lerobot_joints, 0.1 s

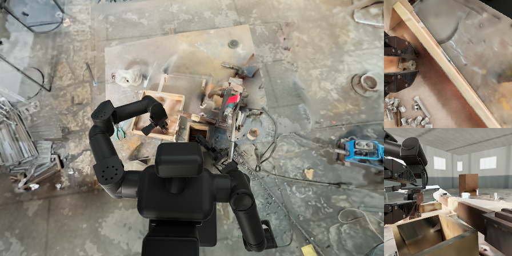R joints 50 -22 -6 -136 -103 32 4, 278 -78 209, 70 70 -14, -10 -10 -99, 35. L joints -73 35 -96 -89 -74 -68 -32, 369 158 25, -1 0 -100, 70 71 0, 26. Camera 1 -44 1254, 30 1 -95, 6 -100 1
{"right_j1.pos": 50.1, "right_j2.pos": -22.3, "right_j3.pos": -6.5, "right_j4.pos": -135.7, "right_j5.pos": -102.8, "right_j6.pos": 31.8, "right_j7.pos": 4.0, "right_grip.pos": 32, "left_j1.pos": -73.3, "left_j2.pos": 34.7, "left_j3.pos": -95.9, "left_j4.pos": -88.7, "left_j5.pos": -74.4, "left_j6.pos": -67.9, "left_j7.pos": -31.8, "left_grip.pos": 24}

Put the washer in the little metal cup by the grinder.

{"right_j1.pos": 50.1, "right_j2.pos": -22.3, "right_j3.pos": -6.5, "right_j4.pos": -135.7, "right_j5.pos": -102.8, "right_j6.pos": 31.8, "right_j7.pos": 4.0, "right_grip.pos": 31, "left_j1.pos": -72.9, "left_j2.pos": 34.6, "left_j3.pos": -96.1, "left_j4.pos": -88.4, "left_j5.pos": -74.9, "left_j6.pos": -67.6, "left_j7.pos": -31.6, "left_grip.pos": 24}
